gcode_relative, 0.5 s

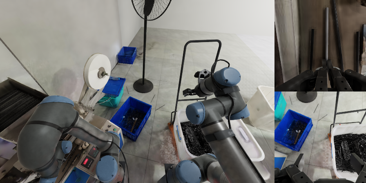R 376 -281 1113, 48 0 -88, -1 -100 -1, 88. L 90 640 624, 0 -1 -100, -35 -94 1, 4. Camera -118 43 1648, 69 4 -72, 5 -100 -1

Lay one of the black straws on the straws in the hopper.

T1 G91 G1 X0.0 Y0.0 Z0.0 A0.0 B0.0 C0.0 S87.6
T2 G91 G1 X-6.1 Y-18.1 Z70.0 A0.0 B0.0 C0.0 S0.0
